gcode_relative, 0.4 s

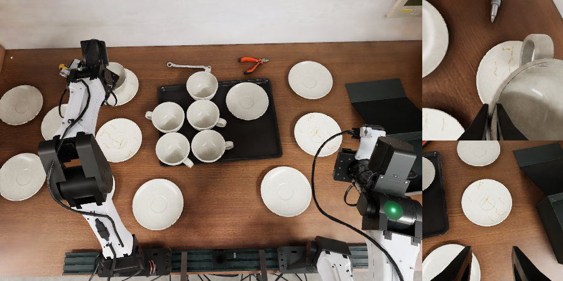R 242 -305 241, 65 -15 -75, -18 -98 4, 35. L 507 371 129, 39 35 -85, 85 -48 19, 8. Camera 31 24 920, 35 1 -94, -2 -100 -1

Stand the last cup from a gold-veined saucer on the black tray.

T1 G91 G1 X0.0 Y0.0 Z0.0 A0.0 B0.0 C0.0 S35.7
T2 G91 G1 X3.2 Y-75.6 Z6.7 A1.3 B-2.2 C-15.6 S0.0
